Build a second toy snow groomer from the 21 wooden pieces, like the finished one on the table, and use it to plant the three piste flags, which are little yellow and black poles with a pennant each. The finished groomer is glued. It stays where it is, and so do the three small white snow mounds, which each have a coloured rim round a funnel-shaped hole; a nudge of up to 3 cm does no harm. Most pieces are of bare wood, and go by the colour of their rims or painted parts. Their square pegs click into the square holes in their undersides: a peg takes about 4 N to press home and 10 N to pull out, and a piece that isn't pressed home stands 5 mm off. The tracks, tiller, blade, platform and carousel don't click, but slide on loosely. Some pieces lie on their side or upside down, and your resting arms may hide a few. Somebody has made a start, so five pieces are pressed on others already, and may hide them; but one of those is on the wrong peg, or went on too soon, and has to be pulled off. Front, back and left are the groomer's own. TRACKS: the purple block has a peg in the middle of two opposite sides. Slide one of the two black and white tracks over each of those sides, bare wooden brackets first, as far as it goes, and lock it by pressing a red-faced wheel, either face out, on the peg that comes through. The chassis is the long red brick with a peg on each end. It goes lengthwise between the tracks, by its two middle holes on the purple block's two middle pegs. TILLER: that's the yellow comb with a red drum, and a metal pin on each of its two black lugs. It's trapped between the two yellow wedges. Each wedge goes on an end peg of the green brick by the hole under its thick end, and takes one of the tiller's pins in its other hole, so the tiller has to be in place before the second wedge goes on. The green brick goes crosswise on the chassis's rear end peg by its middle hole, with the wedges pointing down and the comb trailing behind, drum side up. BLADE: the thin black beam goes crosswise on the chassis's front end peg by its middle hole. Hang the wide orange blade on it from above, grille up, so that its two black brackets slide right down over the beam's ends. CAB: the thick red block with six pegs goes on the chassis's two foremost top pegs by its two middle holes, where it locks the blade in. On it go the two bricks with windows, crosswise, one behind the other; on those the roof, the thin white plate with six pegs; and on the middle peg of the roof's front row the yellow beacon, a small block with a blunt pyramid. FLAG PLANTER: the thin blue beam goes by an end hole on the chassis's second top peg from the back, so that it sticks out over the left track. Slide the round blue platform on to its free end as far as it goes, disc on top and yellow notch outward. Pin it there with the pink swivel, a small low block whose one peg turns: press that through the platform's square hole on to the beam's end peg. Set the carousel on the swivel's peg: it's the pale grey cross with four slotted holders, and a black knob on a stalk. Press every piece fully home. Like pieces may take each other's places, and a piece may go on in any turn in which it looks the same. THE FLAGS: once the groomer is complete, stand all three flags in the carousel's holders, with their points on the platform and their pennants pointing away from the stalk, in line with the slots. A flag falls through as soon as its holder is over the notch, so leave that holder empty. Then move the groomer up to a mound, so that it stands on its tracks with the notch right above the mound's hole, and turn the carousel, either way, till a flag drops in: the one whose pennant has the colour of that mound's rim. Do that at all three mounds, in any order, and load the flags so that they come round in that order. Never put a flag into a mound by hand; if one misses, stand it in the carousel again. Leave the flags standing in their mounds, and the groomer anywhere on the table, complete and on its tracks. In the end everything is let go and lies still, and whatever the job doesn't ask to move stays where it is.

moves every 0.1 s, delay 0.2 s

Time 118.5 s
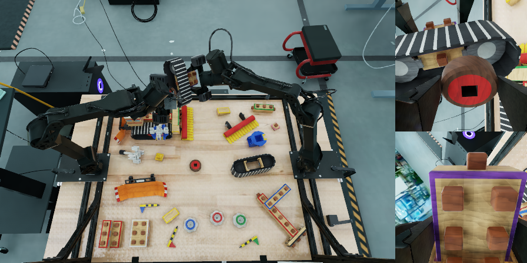C565 R491696401422551536518574435063 L477688378540559570502576435051

L505501514502497496490
L506503511
L506504509
L504502505
